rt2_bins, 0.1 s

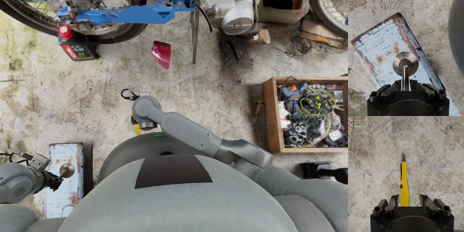R 271 116 65, 4 18 -98, 6 -98 -18, 42. L 42 415 163, -7 7 -99, -47 -88 -3, 17. Camera 120 10 1000, 18 -5 -98, -3 -100 4

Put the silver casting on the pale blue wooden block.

0 127 128 126 125 128 129 143 126 129 127 129 127 126 255
